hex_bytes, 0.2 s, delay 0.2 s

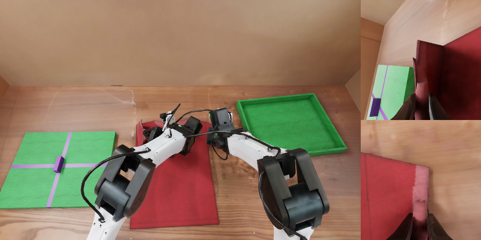R 155 760 427, 8 84 54, 99 0 -15, 11. L -126 715 414, -76 40 51, 55 82 18, 11. Camera 783, 0 83 55, 100 0 0

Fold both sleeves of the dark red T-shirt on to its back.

800800800800800800FFF7FD7F8800800800800FFF
